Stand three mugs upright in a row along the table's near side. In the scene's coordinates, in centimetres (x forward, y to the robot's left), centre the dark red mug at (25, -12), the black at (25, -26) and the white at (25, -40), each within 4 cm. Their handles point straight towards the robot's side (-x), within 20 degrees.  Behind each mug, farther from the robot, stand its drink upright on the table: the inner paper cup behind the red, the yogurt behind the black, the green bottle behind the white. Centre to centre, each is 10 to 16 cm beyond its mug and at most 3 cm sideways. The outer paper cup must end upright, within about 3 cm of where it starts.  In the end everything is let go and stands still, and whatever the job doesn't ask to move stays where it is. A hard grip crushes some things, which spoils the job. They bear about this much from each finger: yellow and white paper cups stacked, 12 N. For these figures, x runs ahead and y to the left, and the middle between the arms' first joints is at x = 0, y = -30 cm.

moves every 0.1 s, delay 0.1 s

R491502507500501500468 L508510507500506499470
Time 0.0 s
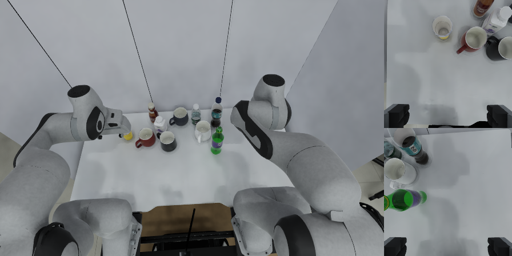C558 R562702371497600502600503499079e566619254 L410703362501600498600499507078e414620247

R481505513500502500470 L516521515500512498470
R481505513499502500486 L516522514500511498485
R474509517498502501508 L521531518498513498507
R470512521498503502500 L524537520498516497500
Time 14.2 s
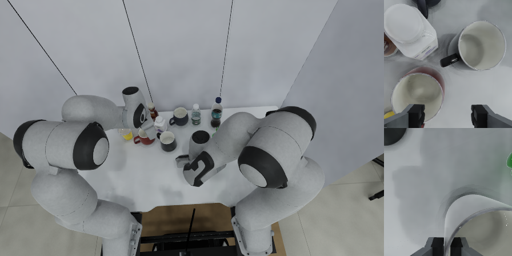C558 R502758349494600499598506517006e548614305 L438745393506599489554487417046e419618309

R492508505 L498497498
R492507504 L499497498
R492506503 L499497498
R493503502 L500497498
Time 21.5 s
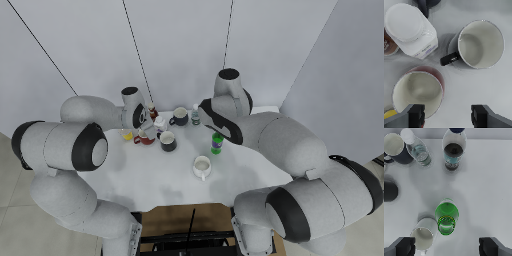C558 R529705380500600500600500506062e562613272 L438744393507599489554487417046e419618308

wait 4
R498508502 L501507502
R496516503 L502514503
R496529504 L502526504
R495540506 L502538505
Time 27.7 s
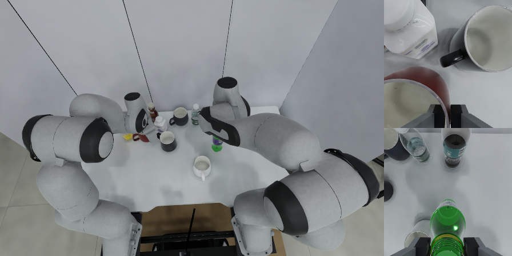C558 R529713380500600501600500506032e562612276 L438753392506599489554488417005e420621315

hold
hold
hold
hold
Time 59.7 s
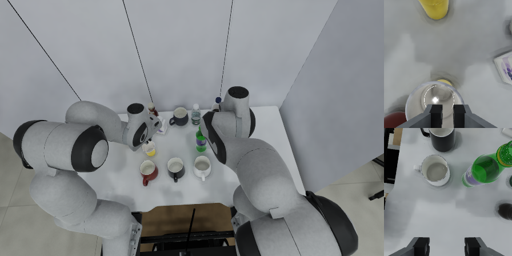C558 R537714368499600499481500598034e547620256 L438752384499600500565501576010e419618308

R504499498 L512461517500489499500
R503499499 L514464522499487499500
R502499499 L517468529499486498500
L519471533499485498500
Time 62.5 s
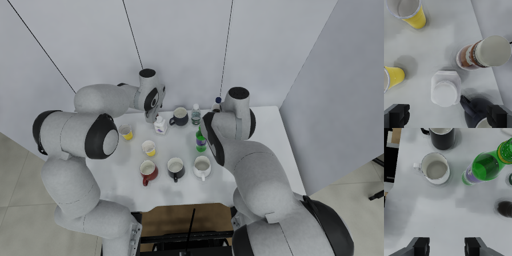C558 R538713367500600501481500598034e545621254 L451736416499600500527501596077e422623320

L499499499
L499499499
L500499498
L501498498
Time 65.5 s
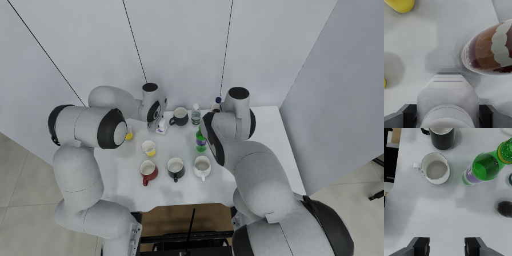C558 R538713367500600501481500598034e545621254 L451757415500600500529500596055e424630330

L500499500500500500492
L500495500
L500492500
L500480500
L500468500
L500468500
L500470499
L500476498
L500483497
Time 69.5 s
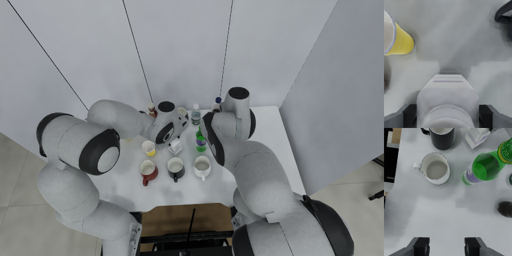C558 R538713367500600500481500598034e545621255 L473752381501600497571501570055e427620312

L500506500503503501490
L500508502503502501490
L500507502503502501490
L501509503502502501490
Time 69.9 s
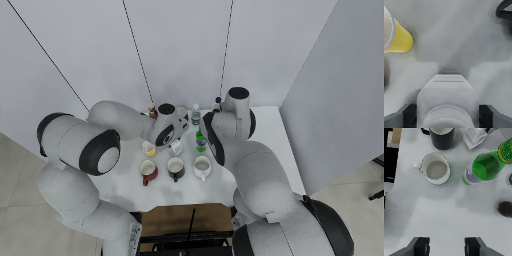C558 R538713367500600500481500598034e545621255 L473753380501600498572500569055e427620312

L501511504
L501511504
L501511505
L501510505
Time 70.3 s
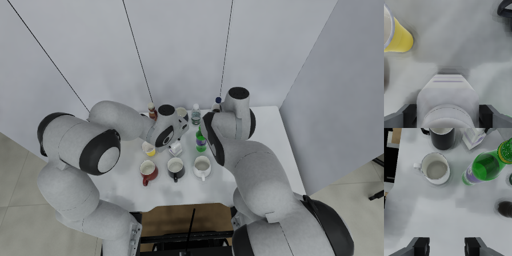C558 R538713367500600500481500598034e545621255 L472754379501600498572500569055e427620312

L501509505
L501508506
L501507506
L502506505
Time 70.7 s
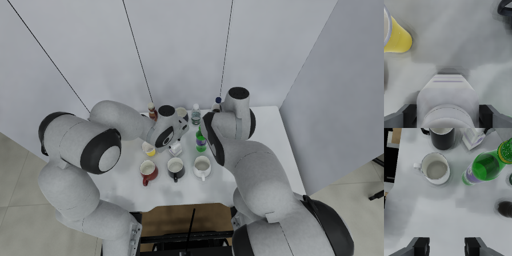C558 R538713367500600500481500598034e545621255 L472755380501600499573500568055e428621313

L502505504
L504502503
L504500503
L503499503
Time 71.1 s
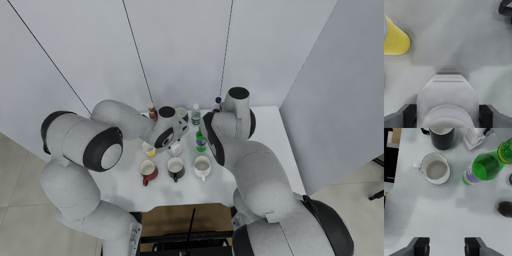C558 R538713367500600500481500598034e545621255 L472756380500600499574500568055e428621314

L502498502
hold
hold
L498500499
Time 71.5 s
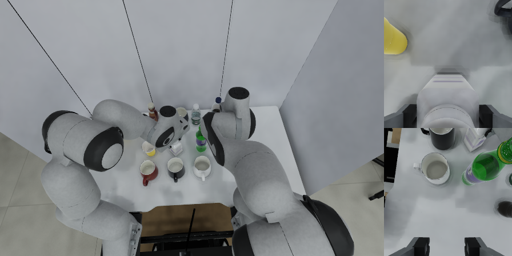C558 R538713367500600500481500598034e545621255 L473756381501600500573500568055e428622315

L498500499
L499500498
L499500498
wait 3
L500499499500500500523
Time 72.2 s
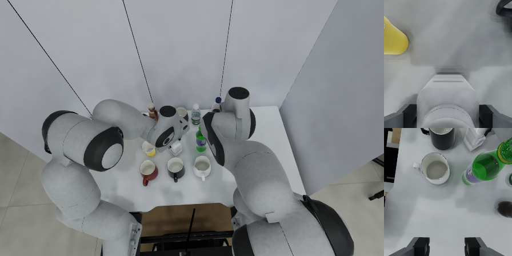C558 R538713367500600500481500598034e545621255 L473756381500600500573500568055e428622315

L500499499500500500523
L500499499500500500518
hold
hold
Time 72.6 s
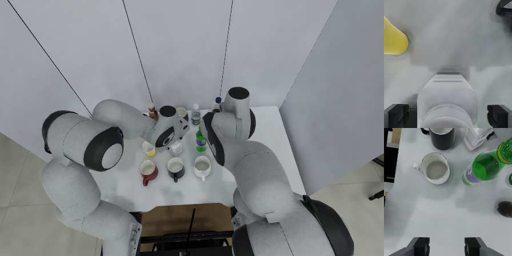C558 R538713367500600500481500598034e545621255 L473756381500600500573500568078e428622315

hold
R494500498499499500514 L500490499
R489500497499498500514 L500480499
R480501495499497500509 L499465499
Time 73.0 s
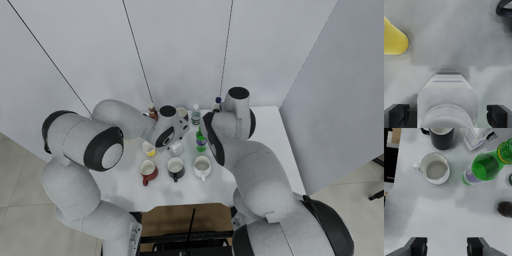C558 R538713368500600501481500598043e545621255 L473756381500600499573500568078e428621314

R471502492498497500500 L498453498
R470502491498497501500 L497453497
R464503488498497500500 L485456493500504499500
R459503486497496500500 L473462490500507498500
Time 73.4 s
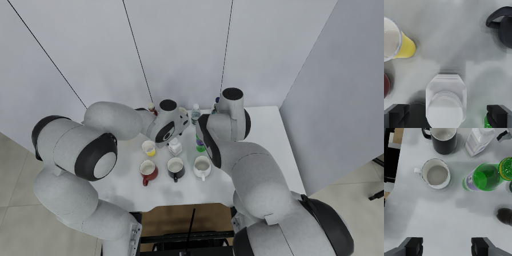C558 R532714367501600501478500597047e545621254 L473745382498600500573501568078e426618307

R460504486497496500500 L468472488499508498500
R458505486497496500500 L459477485499509498500
R457506486497496500500 L454479484499509498500
R460506487497497501500 L456481484499509497500
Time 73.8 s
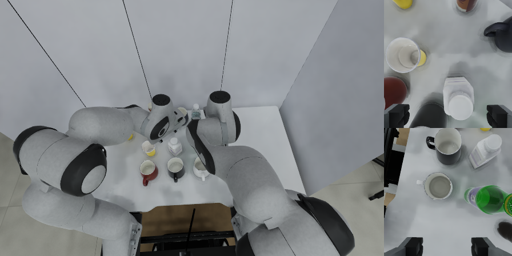C558 R521714363501600500473501596047e546621254 L465736381498600500578502563078e422615297

R458508487496497500500 L455480484500509497500
R457509487497496500500 L454479483500510497500
R460509487497497500500 L458481483500510497500
R458510487497496501500 L457480482500510497500
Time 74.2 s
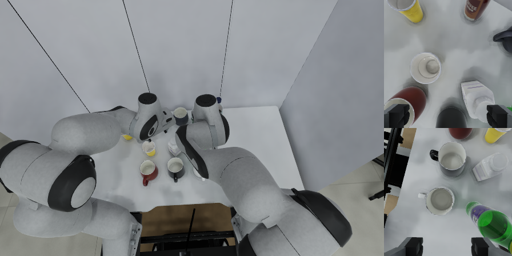C558 R510716360502600498469503595047e546620256 L453731378497600500583502555078e418613287

R457512487497496501500 L456479482500510497500
R460512489498497501500 L460481483500510497500
R459514488498497500500 L458480483500510497500
R458515488498496500500e503490529 L457480483500511497500
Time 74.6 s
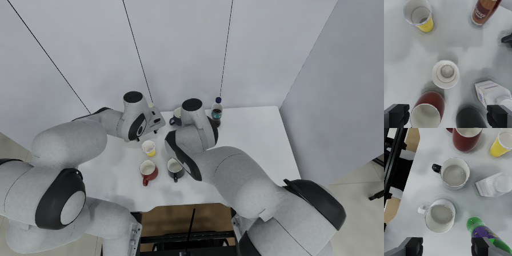C558 R498719356502600496464505593047e546618260 L441725375497600499588503547078e414613278

R461514488498497500500e503490530 L460482484501510497500
R460515488497496500500 L458482484501511498500
R460517489497495498500 L456482483501512498500
R463516490498495498500 L458483484501511499500
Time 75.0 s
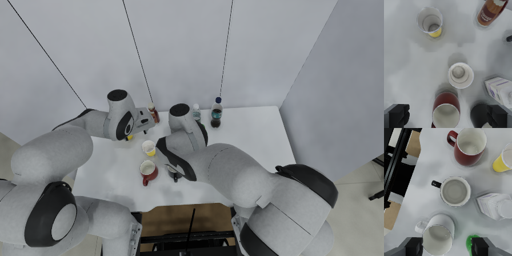C558 R487722352501600494461506592047e545616267 L430720372499600499592501539078e411614269

R462518491498495498500 L457482484502511499500
R462519492498495497500 L456482484502512499500
R466518494498496497500 L460484484502511499500
R463520493498496498500 L459483483501512498500
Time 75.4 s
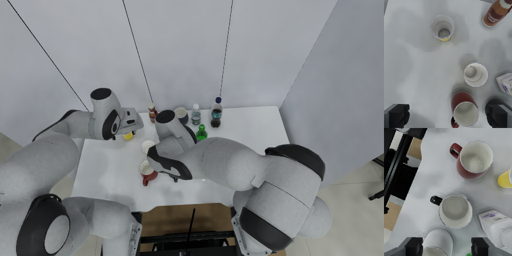C558 R475727348503600494456507590047e545614278 L418714369499600499595502530078e409615260

R461522493497495499500 L458483483501512498500
R463521492497495500500 L461484484501512499500
R459523489494496502500 L460483485502512499500
R459524488492496503500 L462482486502512499500
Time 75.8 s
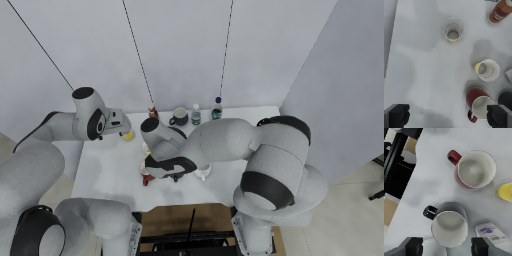C558 R465732347507600497452506588047e546614298 L406709366499600498598501520078e407618253

R462526487493496501500 L464483487502511498500
R473522487495496500500 L474487490501509498500
R477519488497496498500 L482490492501507499500
R482514491500496497500 L489494494501505499500
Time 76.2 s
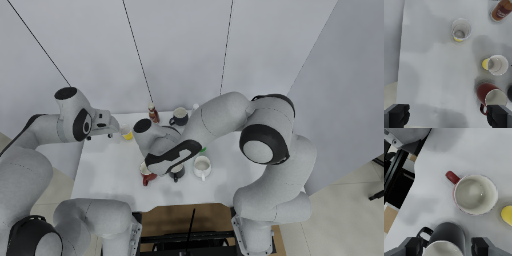C558 R454738344503599489450511586047e547620321 L396705363499600499599501513078e407620248

R484512493502496497500 L492495496501505499500
R486511494502497496500 L493496496501505499500
R488510494502497496500 L493496496501504499500
R490509495502497496500 L493496496501504499500
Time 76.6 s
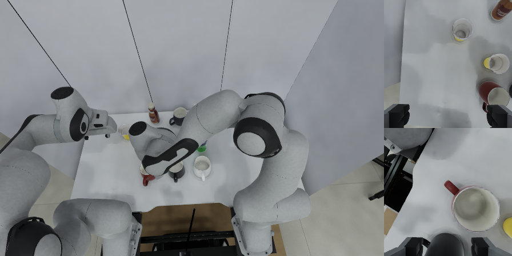C558 R449741342503599488448512585047e544624327 L394704362499600499599501511078e407620247

R492509495501497496500 L493496495501504499500
R493509496501497496500 L493496495501504499500
R495507497502497497500 L494496495501504499500
R495507497502497497500 L495497496501503499500
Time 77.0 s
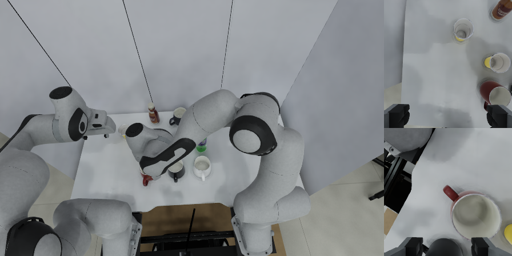C558 R447742341504599488447513584047e542626329 L393703362499600499600501510078e406620247

R496507496502498497500 L496497496501503499500
R497506496503498497500 L496498496501503499500
R498505496503498496500 L496498496501503499500
R499504497503498497500 L497498496
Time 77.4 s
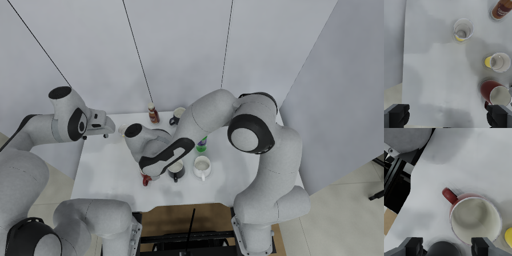C558 R446743341504599487447513584047e541627330 L393703362499600499600501508078e407620247

R499503497503498497500 L499498497
R500503498503498497500 L500500497
R500503498503498497500 L502501498
R500503497502498497500 L502503499
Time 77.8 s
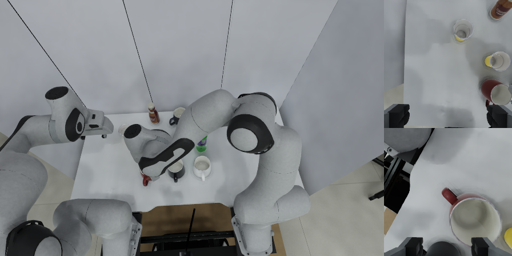C558 R445744341504599488447512584047e541627331 L392702361499600500600501507078e407621245

R500502498 L502503499
L502503499
L501502500
hold
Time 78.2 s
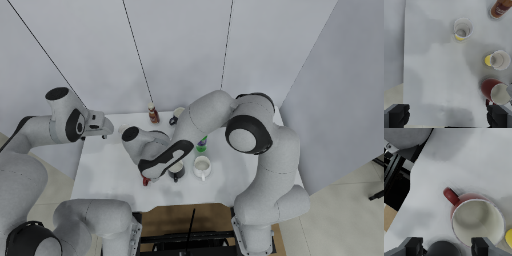C558 R445744340507599490445512583047e540627330 L392703361500600499600500507078e407621245

hold
hold
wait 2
R496512499
R491525498
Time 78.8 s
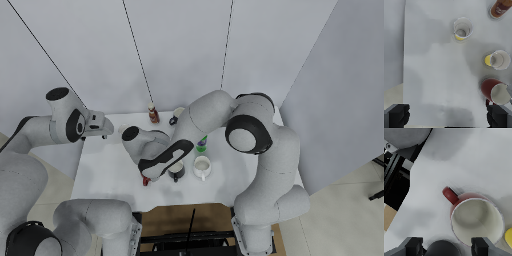C558 R445744340507599490446512583047e539628331 L392703361500600500600500507078e407621245

R491535497
R490540496
R494537496
R497531497
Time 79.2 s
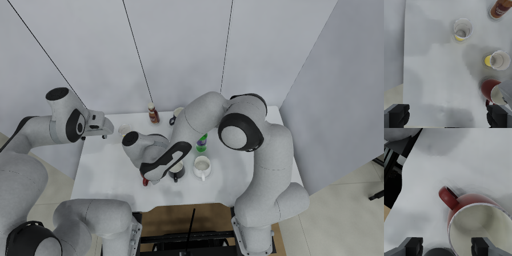C558 R445753340509599491445512583047e536632335 L392703361500600500600500507078e407621245

R498521499
R498513500
R497504500
R496500501
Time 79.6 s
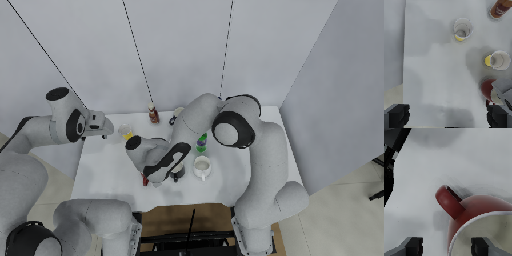C558 R445761339509599489445514583047e533636338 L392703361500600500600500507078e407621245

R496497501
R496497501
R496497501
R497497501
R498498501
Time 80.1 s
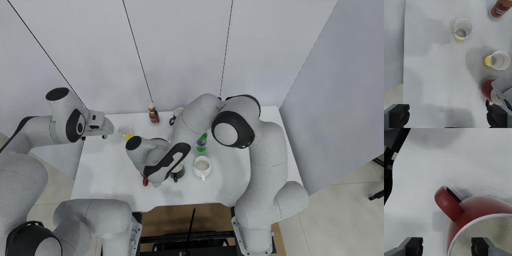C558 R445762339508599489445514583047e533637338 L392703361500600500600500507078e407621245

R499498501
R500498501501500500460
R501498501501500500460
R501498501501500500468
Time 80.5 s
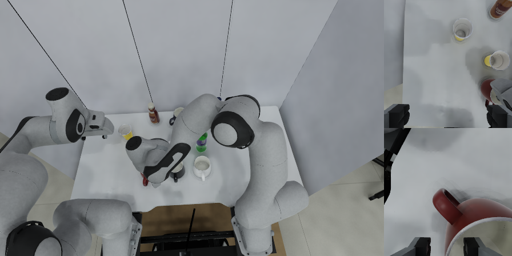C558 R444762339507599489446513583021e532637338 L392703361500600500600500507078e407621245

R502498501501500500489
R502498500501500500494
R502498500501500500494
R502498500501500500494
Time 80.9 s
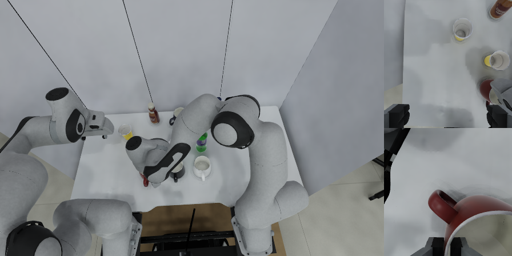C558 R444761339507599489446513583006e532636338 L392703361500600500600500507078e407621245

R502494500
R502491500
R502478500
R502467500
R503469498
R505475497
R507485496
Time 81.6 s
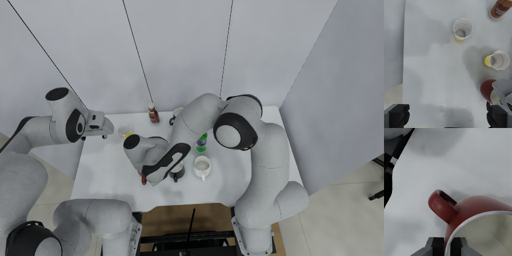C558 R442756340505600492445509583006e533634336 L392703361500600500600500507078e407621245

R508492495496500499494
R508495495496500499494
R508495495495500499494
R506495497496500499494
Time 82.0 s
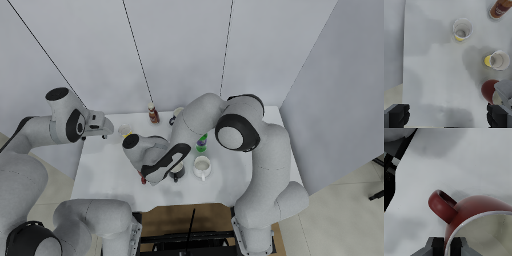C558 R443754339506600492446510583006e534632334 L392703361500600500600500507078e407621245

R504495499
R502496500
R500497499
hold
